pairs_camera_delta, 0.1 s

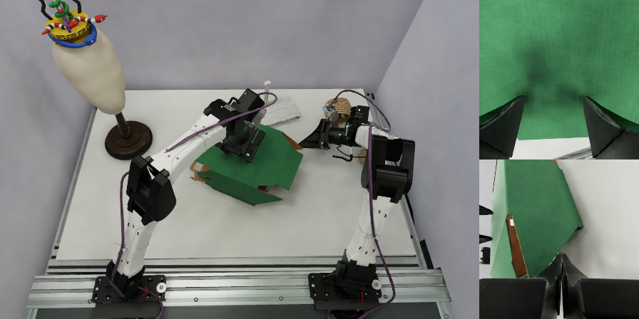R 217 -56 1068, -90 -11 43, 41 16 90, 0. L -4 -17 965, 16 20 97, 87 43 -24, 69. Camera 952, 1 -53 -85

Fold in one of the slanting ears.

R: position x=-26 y=+12 z=-6 rotation rx=-3.1 ry=-3.0 rz=-0.5 | L: position x=-6 y=+25 z=+15 rotation rx=-4.7 ry=-2.4 rz=+1.8 grip=+1
